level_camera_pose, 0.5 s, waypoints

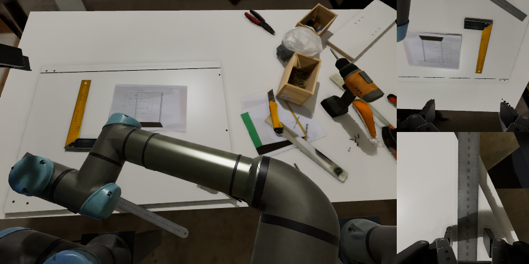R -306 728 81, 0 100 0, -40 0 -92, 45. L -335 309 249, -2 86 52, -100 2 -7, 88. Camera 757, 3 92 38, 100 -3 0
R424682270500600500460500408045 L416577312498586552400502493088

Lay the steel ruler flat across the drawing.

R424682270500600500461500408006
